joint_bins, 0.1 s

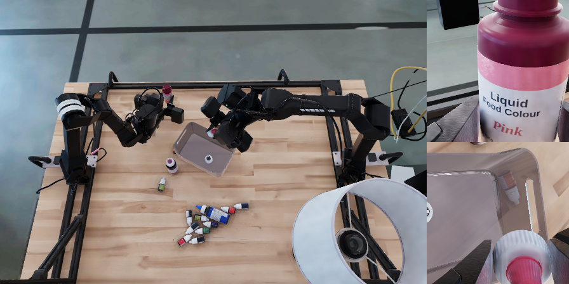R joints -13 101 83 -34 -8 -70, 86 -1 182, 0 65 -76, 50 66 56, 27. L joints 30 113 29 67 -39 -10, 290 171 70, 91 -33 -24, -35 -94 -4, 35. Camera -320 -24 1027, 40 2 -91, 0 -100 -2

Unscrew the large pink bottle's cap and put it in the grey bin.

128 128 128 128 128 128 0 127 140 130 140 122 126 0
